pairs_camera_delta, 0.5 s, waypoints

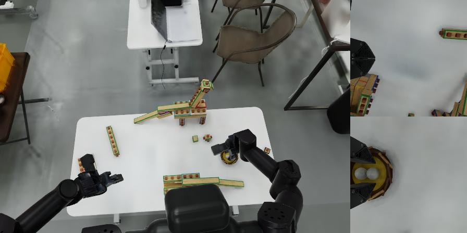R 310 224 1474, 2 45 89, -32 -84 43, 34. L -264 300 1231, 35 13 93, 81 -53 -23, 0. Camera 1464, -1 -45 -89

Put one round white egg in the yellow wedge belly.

R: position x=+0 y=+7 z=+15 rotation rx=+0.1 ry=+0.0 rz=+0.1 grip=-2 | L: position x=+0 y=+0 z=+0 rotation rx=+0.0 ry=+0.0 rz=+0.1
